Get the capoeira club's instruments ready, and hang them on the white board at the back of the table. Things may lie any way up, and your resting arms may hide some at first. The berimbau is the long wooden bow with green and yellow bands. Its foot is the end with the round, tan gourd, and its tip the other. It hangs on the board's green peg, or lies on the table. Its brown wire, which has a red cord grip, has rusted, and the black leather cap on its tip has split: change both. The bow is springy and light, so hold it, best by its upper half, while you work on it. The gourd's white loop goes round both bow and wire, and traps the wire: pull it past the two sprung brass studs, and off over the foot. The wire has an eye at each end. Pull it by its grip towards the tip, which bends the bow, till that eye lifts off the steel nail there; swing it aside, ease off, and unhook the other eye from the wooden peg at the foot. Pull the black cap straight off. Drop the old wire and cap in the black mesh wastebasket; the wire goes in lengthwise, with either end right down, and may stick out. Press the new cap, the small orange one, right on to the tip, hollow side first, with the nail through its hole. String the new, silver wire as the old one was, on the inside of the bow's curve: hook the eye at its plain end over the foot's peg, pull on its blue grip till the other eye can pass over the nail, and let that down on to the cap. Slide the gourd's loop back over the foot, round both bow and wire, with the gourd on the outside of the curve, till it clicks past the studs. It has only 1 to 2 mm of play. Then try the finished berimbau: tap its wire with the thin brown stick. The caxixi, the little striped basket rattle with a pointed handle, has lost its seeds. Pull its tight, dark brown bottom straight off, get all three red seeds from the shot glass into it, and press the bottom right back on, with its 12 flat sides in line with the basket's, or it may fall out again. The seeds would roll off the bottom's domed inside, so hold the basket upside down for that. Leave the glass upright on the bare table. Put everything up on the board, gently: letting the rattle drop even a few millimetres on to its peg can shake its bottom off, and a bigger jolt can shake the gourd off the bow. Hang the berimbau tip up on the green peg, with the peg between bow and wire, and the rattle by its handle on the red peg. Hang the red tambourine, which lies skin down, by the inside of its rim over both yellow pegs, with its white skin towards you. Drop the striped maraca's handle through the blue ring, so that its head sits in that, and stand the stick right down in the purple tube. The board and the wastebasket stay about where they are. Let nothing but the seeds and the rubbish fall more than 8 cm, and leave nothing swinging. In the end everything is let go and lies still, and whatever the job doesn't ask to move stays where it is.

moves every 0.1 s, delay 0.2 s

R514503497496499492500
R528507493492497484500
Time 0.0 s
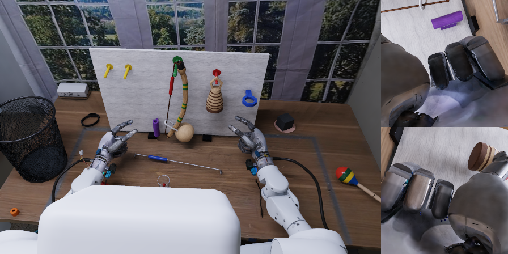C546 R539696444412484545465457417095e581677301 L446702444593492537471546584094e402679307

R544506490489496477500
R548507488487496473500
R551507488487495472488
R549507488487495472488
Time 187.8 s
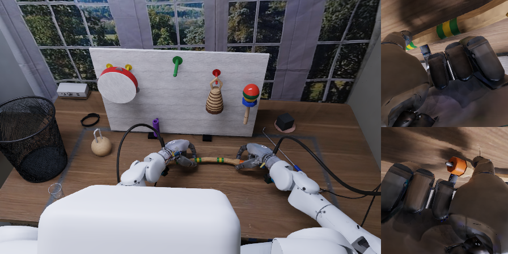C546 R547733429453587512473499404036e598663304 L504734432544590505488500599014e417678323

R503501501 L497500502
R503501501 L496500502
R504501501 L496500502
R504501501 L496500502
R509490499 L496501502
R514479497 L496501502
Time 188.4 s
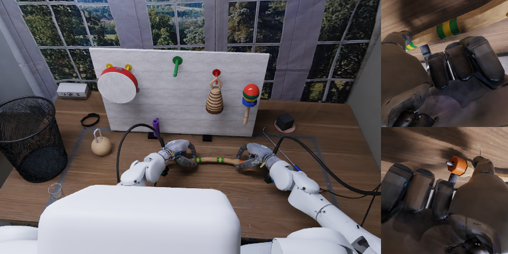C546 R547733429453587512473499404036e599662304 L504734432544590505488500599014e417678323

R530477495499506499500 L497501502
R541481492498512498500 L497501502
R553493488496518496500 L497501502
R559499486495522496500 L497501502
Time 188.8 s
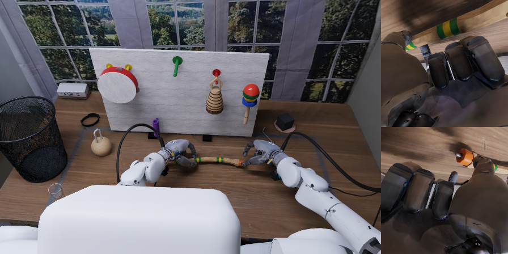C546 R558726427455588514465498406036e603658300 L504734433544590505488500599014e417678323

R561502484494523496486 L497500502
R562502485494523495486 L498500502
R562501486494524495495 L497500502
R561500486495524495500 L497500502
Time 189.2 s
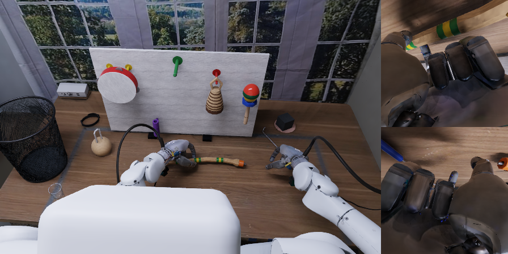C546 R582727420467592519437493423024e607655293 L503734433544590505488500599014e417678323

R555500488496521496500 L497500502
R551501490496519497500 L498500502
R540500493496515497500 L498500502
R530498496498512498500 L498500501
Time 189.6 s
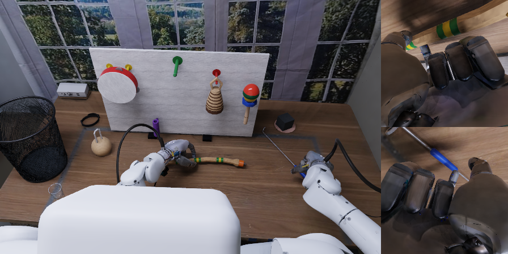C546 R603728415477595520418492444024e606655292 L503734433544590505488500599014e417678323

R514498499499506499500 L498500501
R506500499 L498501501
R502499501 L498501501
R502500500 L498500501
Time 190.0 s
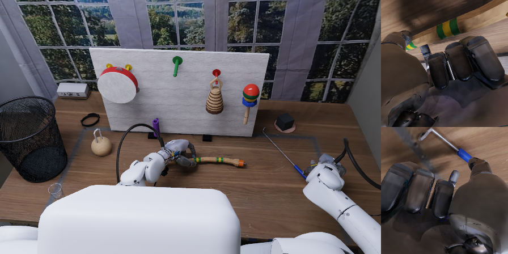C546 R612728413482596520411493456024e605656294 L503734433544590505488500599014e417678323

R503500500 L498500501
R503500499 L498501501
R503500499 L498501501
R502499500 L498501501
R502499500
R502500499
R502500499
R503500499
R503499500
R502507502
R500515504
R498520504
R498519504
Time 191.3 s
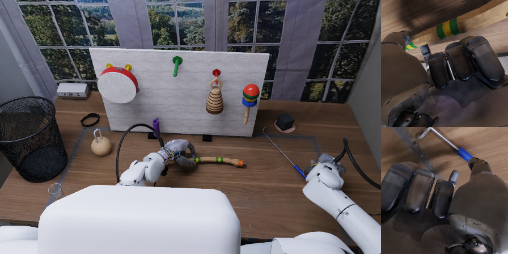C546 R612730414482596520411493456024e605657295 L503734433544590505488500599014e417678323

R500513504
R501509502
R502506501
R502505501
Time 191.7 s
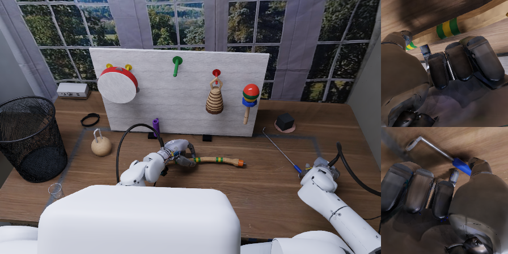C546 R611736415482596520411492456024e602660296 L503734433544590505488500599014e417678323

R502503501
R502502499
R502502498
R502502499
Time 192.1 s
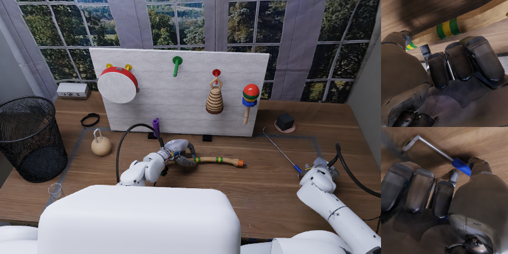C546 R611737416483596520411493456024e602661297 L503734433544590505488500599014e417678323

R502502499
R502502498
R502502498
R502502498
R502502498
R502502498
R501502498
R501501498
R501501499
R501501499
R501501499
R501502499500500500492
R501503498500500500492
R501503499500500500483
R500503499500500500486
R500502499500500500493
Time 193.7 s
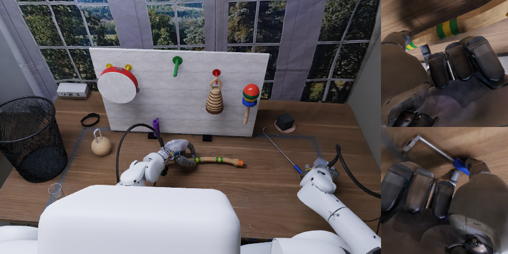C546 R611738416483596521411493456011e602661297 L503734433544590505488500599014e417678323

R500502499500500500493
R500502499500500500493
R500502499
R500502499
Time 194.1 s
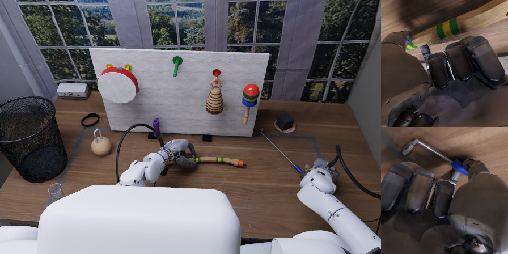C546 R612738416483596521411494456010e602661296 L503734433544590505488500599014e417678323

R500502498
R500502498
R500502498
R500502499
R500502499
R500502499
R500502499
R500502499
R500489498
R500476498
R504467490499497501493
R508464482500494501493
R513473465499490501493
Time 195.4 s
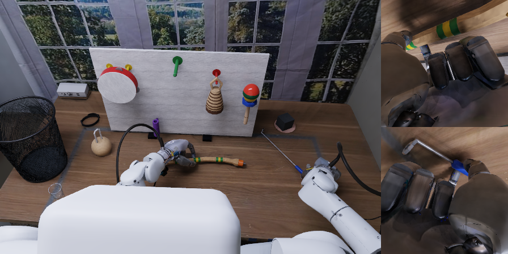C546 R611732413481596519411492454010e605656292 L503734433544590505488500599014e417678323

R514483453498487501493
R509487445496481501493
R500487443495475502493
R485489458494472502493
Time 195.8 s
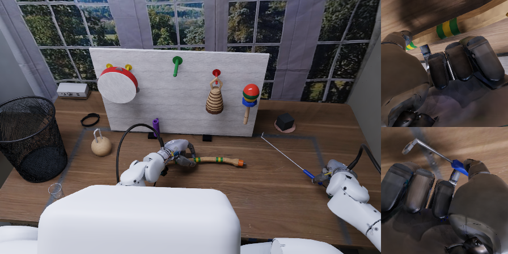C546 R614724397475596511423487438010e612643277 L503734433544590505488500599014e417678323

R475492472493472502493
R460495496495473503493
R452498511496476503493
R449502521496479502493
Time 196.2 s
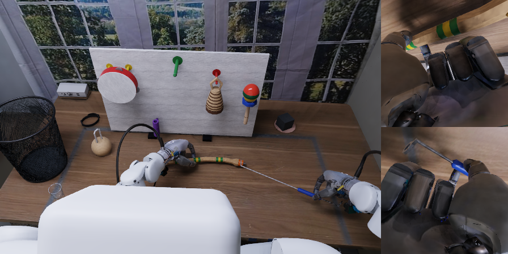C546 R602721385470595491455477414010e615632271 L503734433544590505488500599014e417678323

R450504526497482502493e502494552
R453505531498485501493e497510548
R452506534498487502493
R449505540499487501493
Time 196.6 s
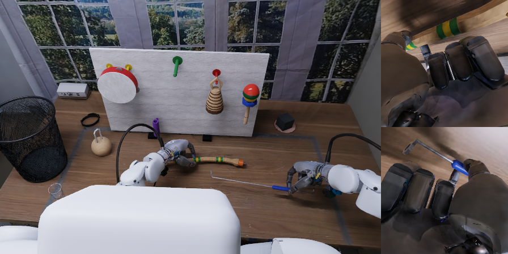C546 R582724393470593478479471407010e615632288 L503734433544590505488500599014e417678323

R444503545499487502493e475555545
R454501543500491502493
R472500538501496501493
R489503528
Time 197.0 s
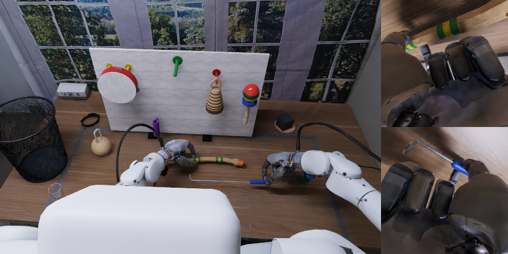C546 R563727407472591471494468405010e609647302 L503734433544590505488500599014e417678323

R493504522
R498501513
R500498506
R501497502
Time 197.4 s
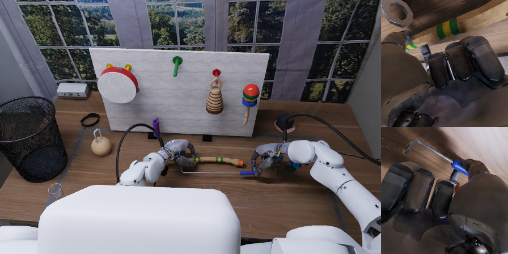C546 R560730415472591471495468405010e604653310 L503734433544590505488500599014e417678323

R501498502
R500498502
R500498501
R500498501
R500498502
R501498502
R501498502
R500498502
R500498501
R500498502
R489498500
R478499498
R466499496501500500493
R463500495
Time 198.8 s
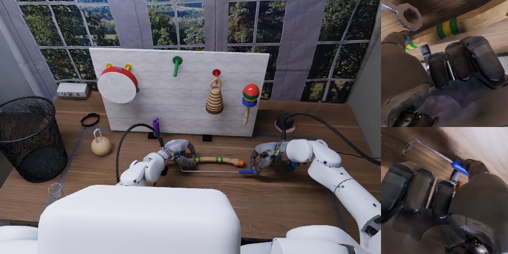C546 R558729415472592471494468405010e603653311 L503734433544590505488500599014e417678323

R461500495501500499493
R461500496
R461500496
R464500498
